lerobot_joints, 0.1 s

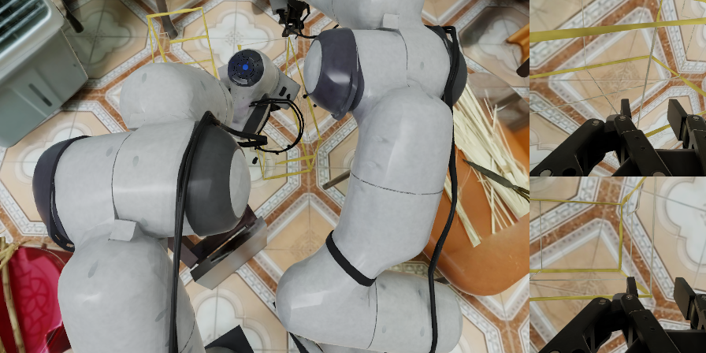R joints -38 50 15 -74 4 131 74, 710 -472 290, 23 16 -96, 94 -31 17, 39. L joints -21 40 -16 -110 26 180 51, 555 -342 265, 33 -41 -85, 86 -24 45, 39. Camera 66 -17 1058, 32 -19 -93, -52 -86 0
{"right_j1.pos": -38.1, "right_j2.pos": 49.9, "right_j3.pos": 14.5, "right_j4.pos": -74.5, "right_j5.pos": 4.0, "right_j6.pos": 131.1, "right_j7.pos": 74.0, "right_grip.pos": 45, "left_j1.pos": -21.5, "left_j2.pos": 40.1, "left_j3.pos": -16.4, "left_j4.pos": -110.2, "left_j5.pos": 25.9, "left_j6.pos": 179.8, "left_j7.pos": 51.1, "left_grip.pos": 44}

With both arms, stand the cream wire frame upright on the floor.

{"right_j1.pos": -36.1, "right_j2.pos": 55.1, "right_j3.pos": 13.4, "right_j4.pos": -67.8, "right_j5.pos": 3.0, "right_j6.pos": 128.7, "right_j7.pos": 76.1, "right_grip.pos": 45, "left_j1.pos": -20.0, "left_j2.pos": 41.4, "left_j3.pos": -18.1, "left_j4.pos": -108.5, "left_j5.pos": 26.9, "left_j6.pos": 178.2, "left_j7.pos": 53.8, "left_grip.pos": 45}
